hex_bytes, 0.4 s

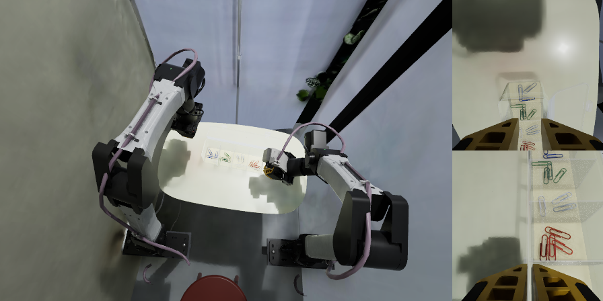R 146 753 238, -72 68 13, 21 2 98, 2. L -106 663 343, 0 100 -2, 26 2 97, 15. Camera 817, 1 92 38, 100 -1 0

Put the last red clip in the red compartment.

8158048017FC8227F5A378048037FF800800800D9E
